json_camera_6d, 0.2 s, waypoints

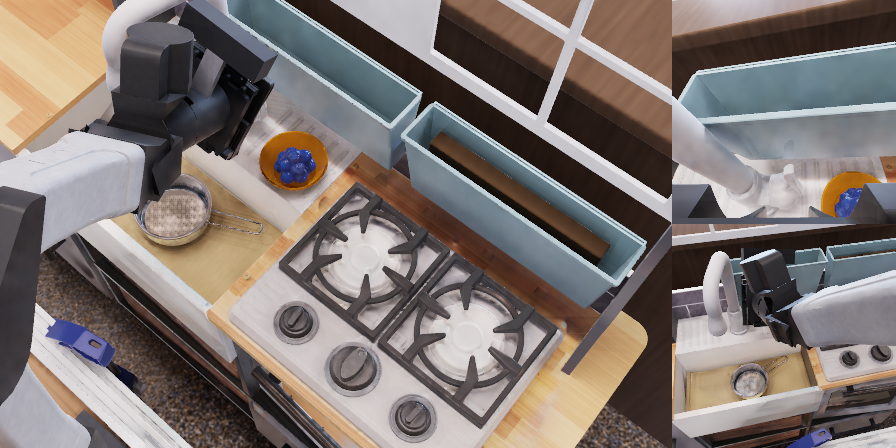R -111 -125 928, 43 -41 81, 79 61 -10, 36. Camera 839, 0 -46 -89
{"arm": {"position": [-0.111, -0.125, 0.928], "rotation": [0.451, -0.678, -0.580, 0.785, 0.611, -0.104], "gripper": 0.036}}

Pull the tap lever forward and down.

{"arm": {"position": [-0.092, -0.148, 0.933], "rotation": [0.457, -0.641, -0.616, 0.775, 0.627, -0.078], "gripper": 0.036}}
